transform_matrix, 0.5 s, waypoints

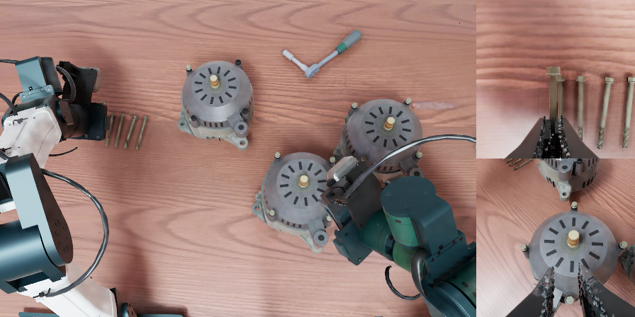R 196 -75 221, 53 58 -62, 71 -70 -4, 18. L 392 355 57, 43 -6 -90, -8 -100 3, 3. Camera -3 1 921, 35 8 -93, 5 -100 -7
right matrix: 0.457 0.711 0.535 0.196 0.414 -0.702 0.579 -0.075 0.787 -0.044 -0.615 0.221; gripper: 0.018
left matrix: 0.897 -0.084 0.433 0.392 -0.063 -0.996 -0.061 0.355 0.437 0.028 -0.899 0.057; gripper: 0.003

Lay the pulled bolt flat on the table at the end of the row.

right matrix: 0.484 0.672 0.560 0.193 0.432 -0.740 0.515 -0.087 0.761 -0.007 -0.649 0.201
left matrix: 0.906 -0.074 0.417 0.392 -0.064 -0.997 -0.039 0.364 0.419 0.008 -0.908 0.027; gripper: 0.000
